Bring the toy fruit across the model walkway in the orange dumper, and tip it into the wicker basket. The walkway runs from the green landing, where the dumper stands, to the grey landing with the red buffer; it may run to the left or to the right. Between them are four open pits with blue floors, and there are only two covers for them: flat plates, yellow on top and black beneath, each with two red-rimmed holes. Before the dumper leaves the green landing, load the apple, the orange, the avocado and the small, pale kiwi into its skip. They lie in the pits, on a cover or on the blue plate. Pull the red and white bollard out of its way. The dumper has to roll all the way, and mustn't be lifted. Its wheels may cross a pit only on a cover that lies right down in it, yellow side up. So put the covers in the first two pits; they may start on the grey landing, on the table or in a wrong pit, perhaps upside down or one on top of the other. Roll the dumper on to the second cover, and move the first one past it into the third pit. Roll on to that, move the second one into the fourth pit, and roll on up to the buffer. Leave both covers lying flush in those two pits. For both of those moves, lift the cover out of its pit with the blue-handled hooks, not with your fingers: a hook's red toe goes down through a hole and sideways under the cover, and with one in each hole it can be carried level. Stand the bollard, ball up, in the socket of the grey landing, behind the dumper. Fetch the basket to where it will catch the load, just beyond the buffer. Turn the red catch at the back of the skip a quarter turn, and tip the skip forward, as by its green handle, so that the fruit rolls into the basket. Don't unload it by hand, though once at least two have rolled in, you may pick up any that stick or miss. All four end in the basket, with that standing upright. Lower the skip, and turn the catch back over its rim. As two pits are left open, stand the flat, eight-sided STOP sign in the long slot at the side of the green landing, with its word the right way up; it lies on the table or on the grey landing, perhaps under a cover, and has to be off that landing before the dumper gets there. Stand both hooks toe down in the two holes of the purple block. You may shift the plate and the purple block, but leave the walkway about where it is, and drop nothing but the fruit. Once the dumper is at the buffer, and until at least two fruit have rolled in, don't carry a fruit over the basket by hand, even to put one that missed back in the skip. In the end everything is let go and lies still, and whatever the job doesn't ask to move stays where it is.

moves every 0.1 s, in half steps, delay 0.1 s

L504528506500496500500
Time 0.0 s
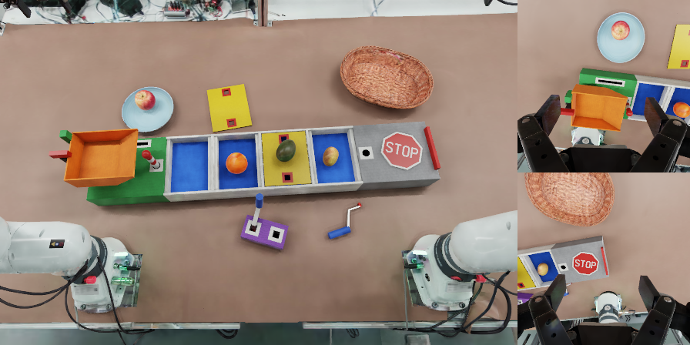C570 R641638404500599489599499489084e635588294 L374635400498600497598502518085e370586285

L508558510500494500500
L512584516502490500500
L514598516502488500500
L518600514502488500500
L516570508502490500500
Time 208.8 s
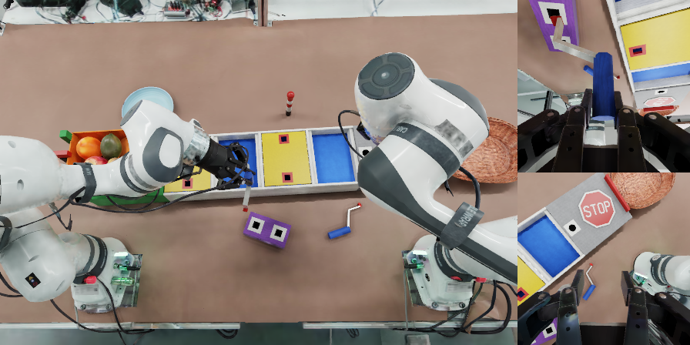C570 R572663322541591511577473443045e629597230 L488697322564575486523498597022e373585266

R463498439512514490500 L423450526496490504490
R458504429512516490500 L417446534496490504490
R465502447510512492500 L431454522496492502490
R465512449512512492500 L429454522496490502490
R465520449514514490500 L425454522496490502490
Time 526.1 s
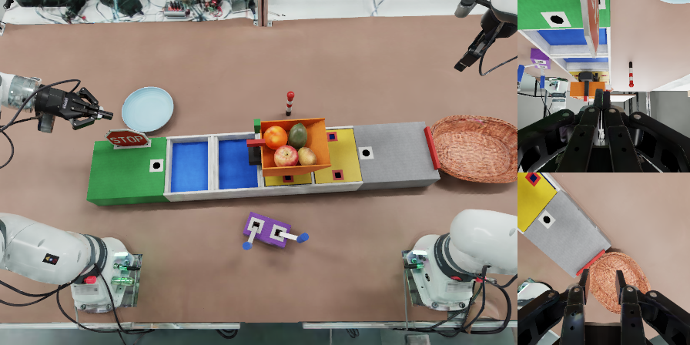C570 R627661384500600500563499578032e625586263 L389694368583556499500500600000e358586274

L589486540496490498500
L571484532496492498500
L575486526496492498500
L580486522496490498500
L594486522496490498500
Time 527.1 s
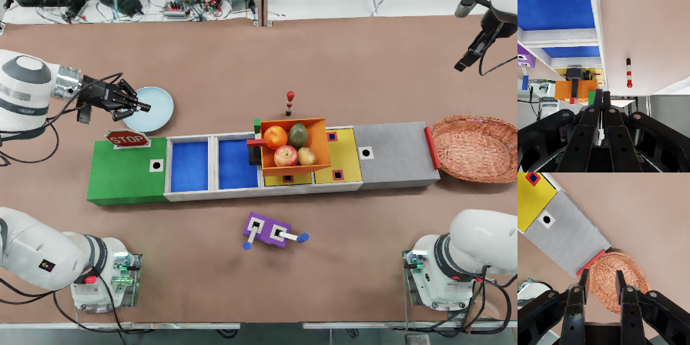C570 R627661384500600500563499578032e625586263 L417694374580560501499499600000e361585274

L576484486494492496500
L576484480494492496500
L587484472496490498500
L573484478496492498500
L573484468496492498500e505500468
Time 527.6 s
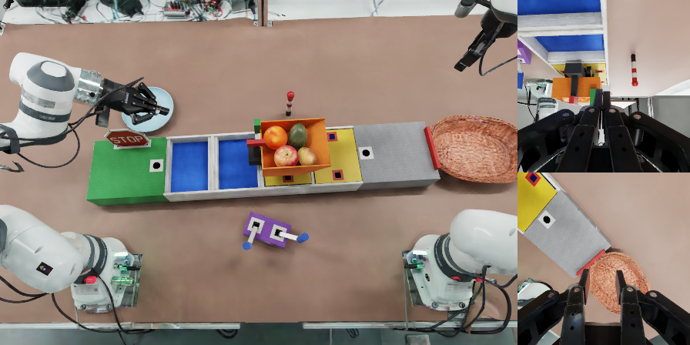C570 R627661384500600500563499578032e625586263 L431694370579561501499499600000e362585272

L573484464494492496500
L579486456494490496500
L561486465494490496500
L563486463494490498500
L569484460494492498500
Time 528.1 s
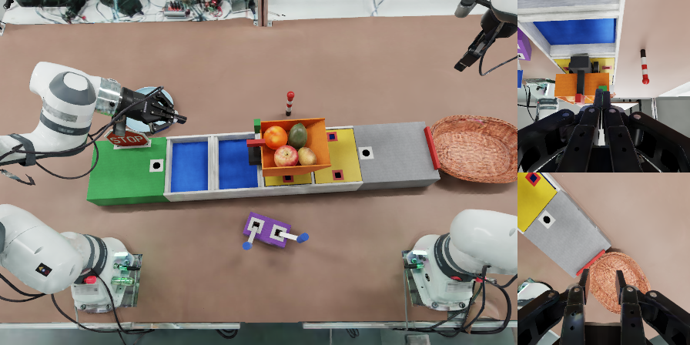C570 R627661384500600500563499578032e625586263 L443694362578562502499499600000e363585268

L581484452494492498500
L567486462494492496500
L569494460494492496500
L571500460494492496500
L581506456494492498500
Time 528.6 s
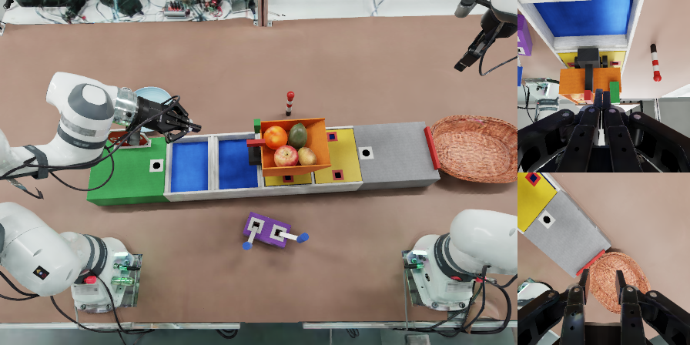C570 R627661384500600500563499578032e625586263 L455694355578563503497498600000e363585265

L567504466494494498500
L563526473494494498500
L558546483494494500500
L562570485494494500500
L554566493494496502500
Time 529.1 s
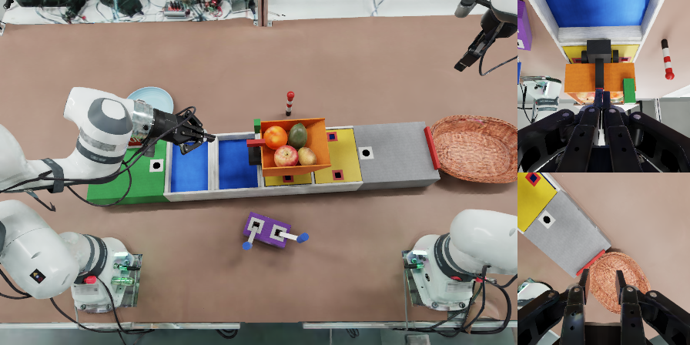C570 R627661384500600500563499578032e625586263 L464697348578563505495498600000e366585267

L554578501494498502500
L556584511
L560592515496498500500
L560596515
L560592517
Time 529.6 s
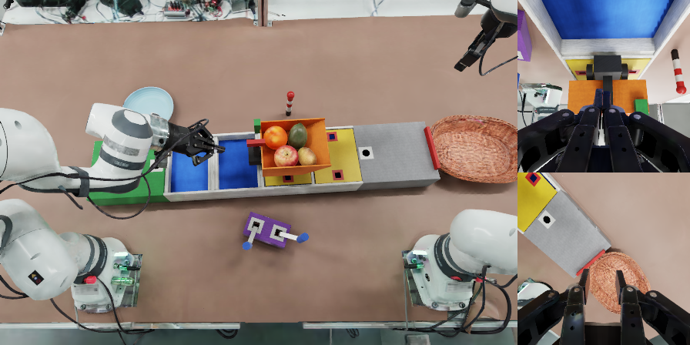C570 R627661384500600500563499578032e625586263 L470710345577564504496499600000e375585275

L556580519
L548562519
L542552517
L538542517
L538536515
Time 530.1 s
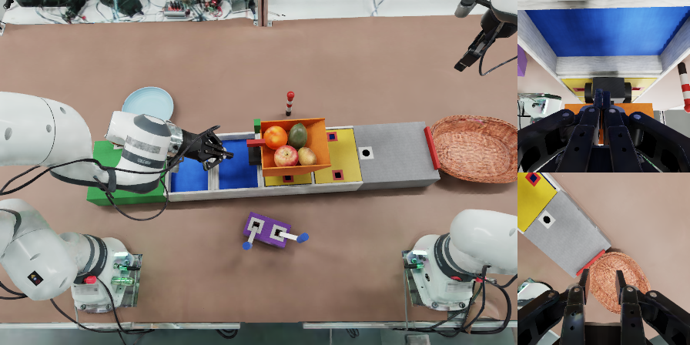C570 R627661384500600500563499578032e625586263 L474721346576565503496499600000e384588284

L536534513
L536532511498496496500
L536532511498496496500
L534532511498496496500
L534532511496496498500
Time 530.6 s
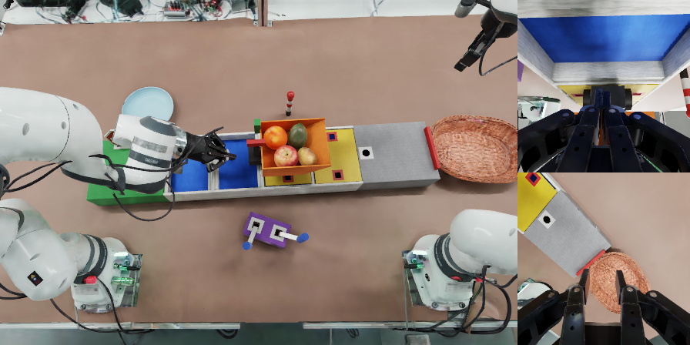C570 R627661384500600500563499578032e625586263 L476724346576565504496498600000e388589287

L530526513496496498500
L528522513496496496500
L526518513496496496500
L526516511498496496500
L524514511498496496500
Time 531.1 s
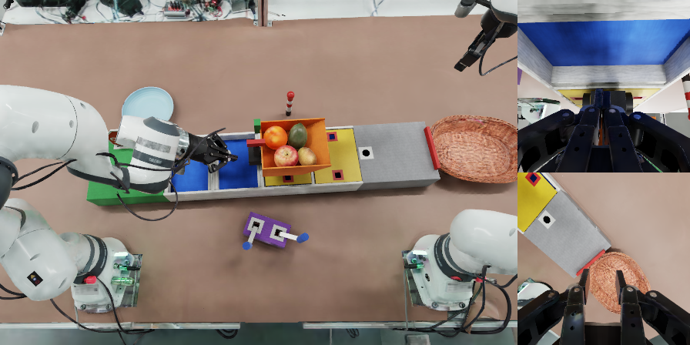C570 R627661384500600500563499578032e625586263 L476726346575566503496499600000e389589289

L524514511498496496500
L524514511496496496500
L524514511496494496500
L524514511496494496500
L524514511496496496500
L524514511496496496500
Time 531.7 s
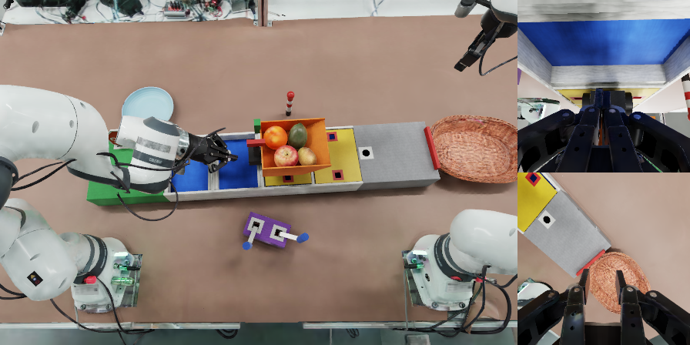C570 R627661384500600500563499578032e625586263 L476726346575566504496499600000e390590289

L524514511496496496500
L524514511496496496500
L540514511496496496500
L556514511496496496500
L562514509
L560516507
L558516509
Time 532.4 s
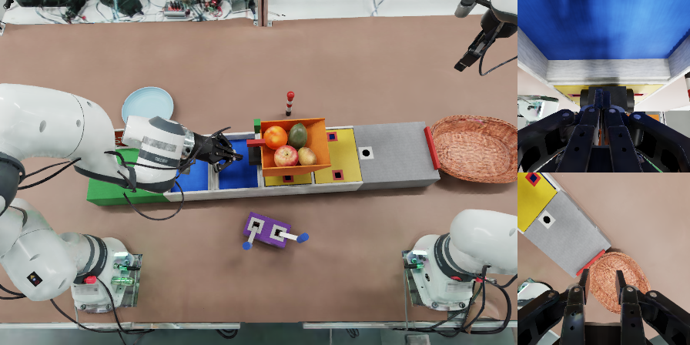C570 R627661384500600500563499578032e625586263 L482726347576565503496499600000e392591290

L558516511
L572514512
L586512512
L600512512496494500500
L606512512496494500500
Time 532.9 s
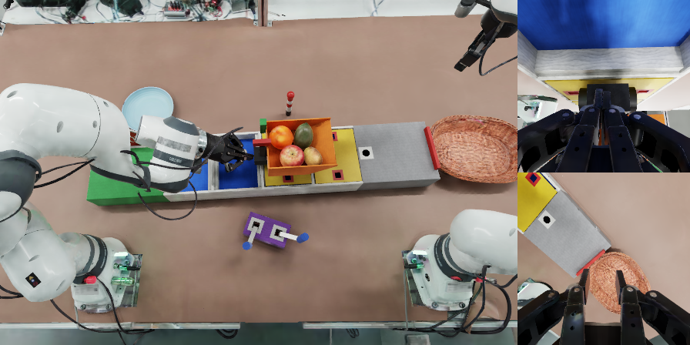C570 R627661384500600500563499578032e625586263 L492726347576565504497498600000e397593293

L608514512494494498500
L608514512494494498500
L606516514492494498500
L606516514492492498500
L606516514492492498500
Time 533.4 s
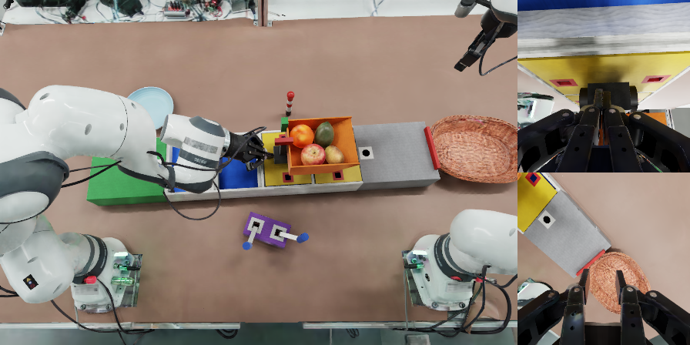C570 R627661384500600500563499578032e625586263 L508726348576565504497497600000e405598296

L606516514492492500500
L606516514492492500500
L606516514494494500500
L606516514494496500500
L606518514494496500500
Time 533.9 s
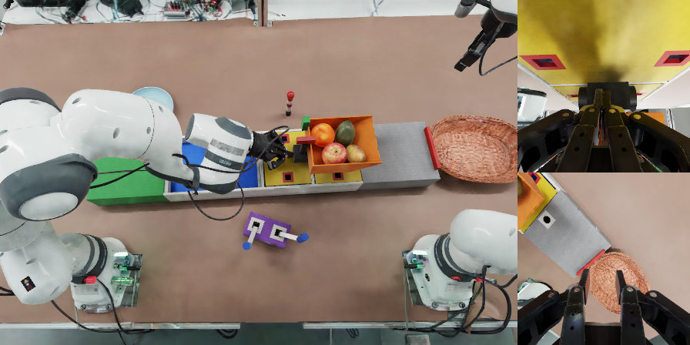C570 R627661384500600500563499578032e625586263 L525725349576565505496497600000e414604298

L606518514494496500500
L606518514494496500500
L606518514494496500500
L606518514494494498500
L604518514494494498500
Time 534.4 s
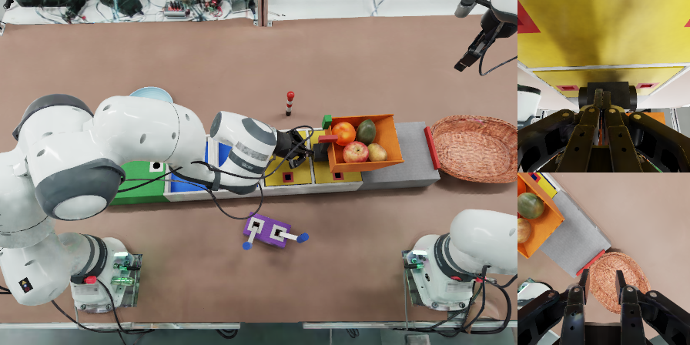C570 R627661384500600500563499578032e625586263 L541725350576565504496497600000e422612299

L604518514494494498500
L606518514494496500500
L606518514494496500500
L606518514494494498500e556582511
L606520514494494498500e556584507
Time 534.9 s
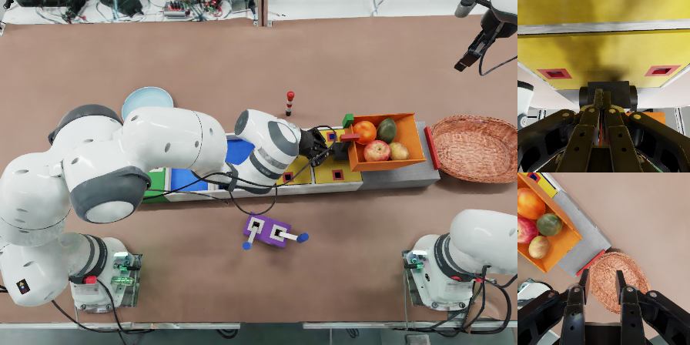C570 R627661384500600500563499578032e625586263 L557725351576565504497498600000e430621300

L604520516494494498500
L604520516494494498500
L604520518496494498500
L602520516496494498500
L580520512496496498500
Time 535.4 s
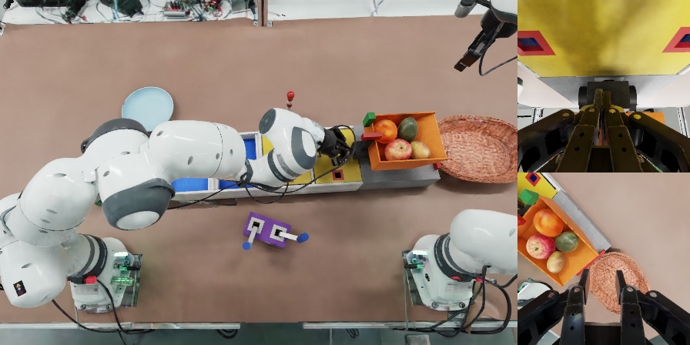C570 R627661384500600500563499578032e625586263 L573725352576565505495498600000e438632299

L572520512
L564520511
L556520511494498500500
L552520511
L546522509
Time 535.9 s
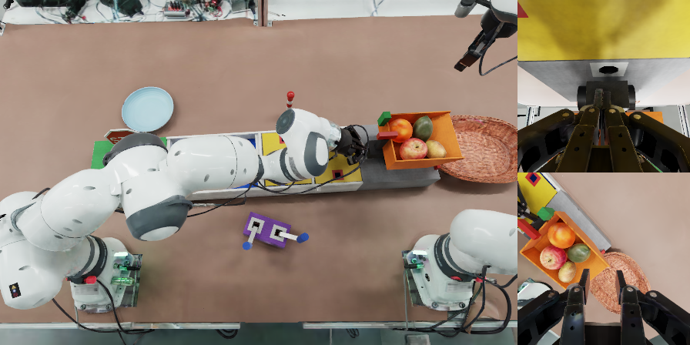C570 R627661384500600500563499578032e625586263 L583725353576565505495498600000e443641296

L540522507
L530522507
L526522505
L526522505
L526520505
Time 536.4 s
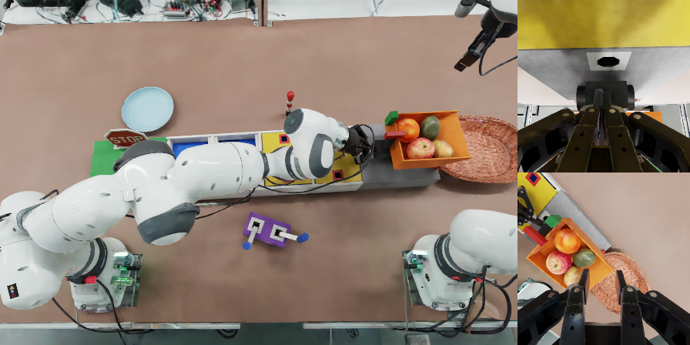C570 R627661384500600500563499578032e625586263 L588725353576564506495498600000e445647295

L528520505
L522522504
L516522504
L512522504
L508522504
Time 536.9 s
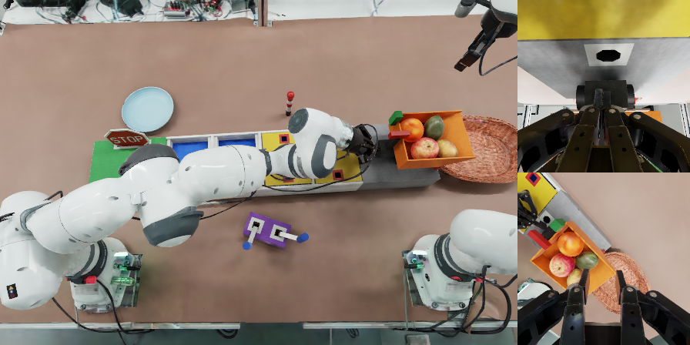C570 R627661384500600500563499578032e625586263 L590725353577564506495498600000e446651295

L506522502
L504522502
L504522502
L504522502
L504522502
L504522502
L504522502
L504520502
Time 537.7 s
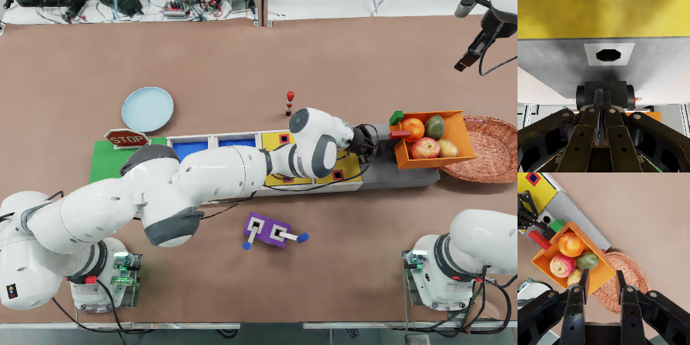C570 R627661384500600500563499578032e625586263 L591726353576564505495499600000e446652295

L502516502
L502508502
hold
hold
L502496500
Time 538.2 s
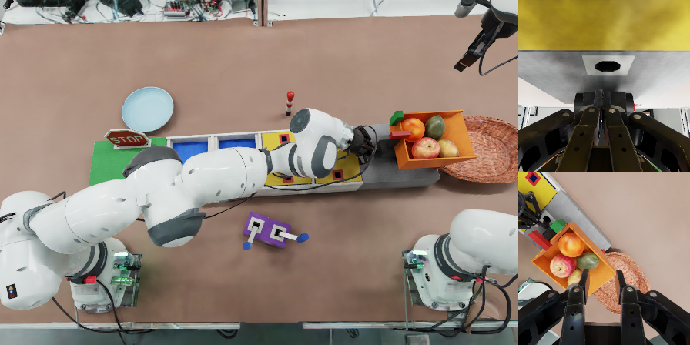C570 R627661384500600500563499578032e625586263 L591728354576565504494500600000e447654295

L502496500
L502496500
L502496500
L502496500
L502496500
L502496500
L502496500
L502496500500500498540
L502496500500500498540
L502494500500500498540
L502494502500500498540
L500494502500500498540
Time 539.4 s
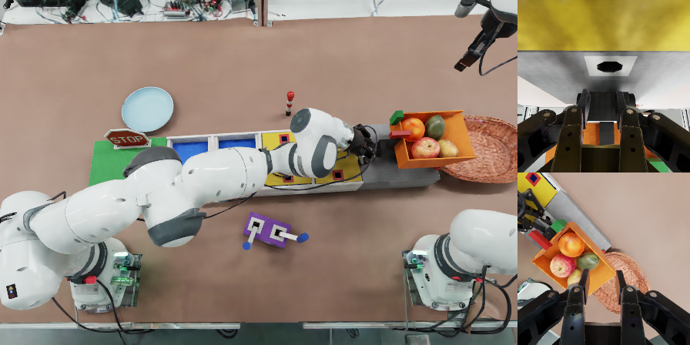C570 R627661384500600500563499578032e625586263 L591728353576565504495500600039e447654295

L500496504500498498536
L496502504500498500524
L494506502500498500511
L492508502
L492508502
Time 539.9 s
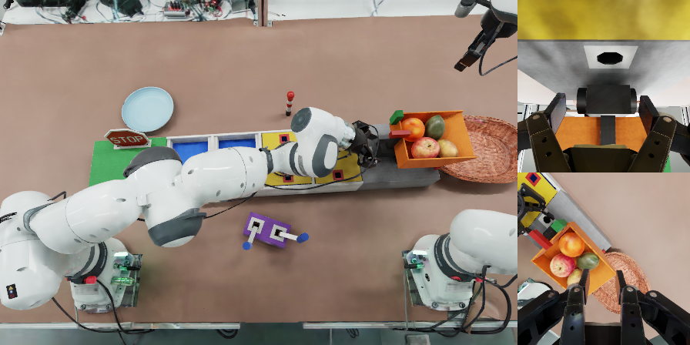C570 R627661384500600500563499578032e625586263 L592727353576564504495500600075e447655295

L492508502
L492508502
L492508502
L492508502
L494506502
L504504500
L512502500
L520500500500502500500
